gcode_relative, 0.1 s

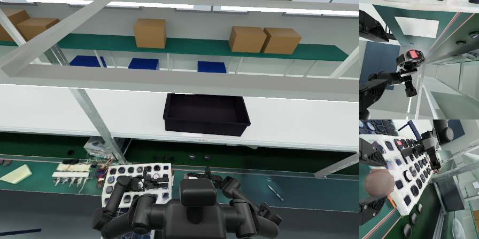R 298 10 130, 16 93 -34, 90 -27 -33, 56. L 246 150 162, 14 -99 -9, 13 -7 99, 73. Camera -75 75 1310, 63 1 -78, 5 -100 2

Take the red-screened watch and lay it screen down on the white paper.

T1 G91 G1 X3.9 Y-8.0 Z-15.7 A-8.5 B0.4 C-1.3 S42.5
T2 G91 G1 X-7.2 Y12.8 Z-6.5 A5.7 B-4.9 C-5.4 S72.9
